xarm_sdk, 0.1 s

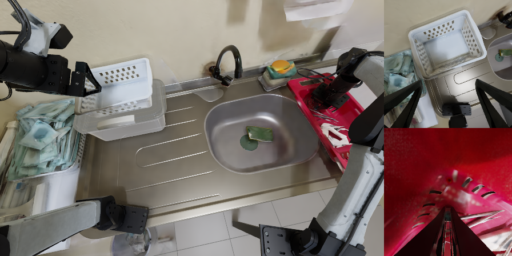R 500 -441 160, 12 -12 -99, -68 -73 1, 10. L 270 321 466, 47 1 -88, -1 -100 -2, 98. Camera 49 3 716, 47 11 -87, 13 -99 -6
right.set_servo_cartesian([500.5, -440.9, 160.3, 179.6, -9.9, -42.8])
right.set_gripper_position(84)
left.set_servo_cartesian([269.5, 321.0, 465.7, -178.7, -28.2, -1.3])
left.set_gripper_position(850)

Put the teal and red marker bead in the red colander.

right.set_servo_cartesian([504.4, -442.1, 164.1, 179.3, -10.9, -41.8])
right.set_gripper_position(41)
left.set_servo_cartesian([269.4, 320.9, 465.7, -178.7, -28.2, -1.3])
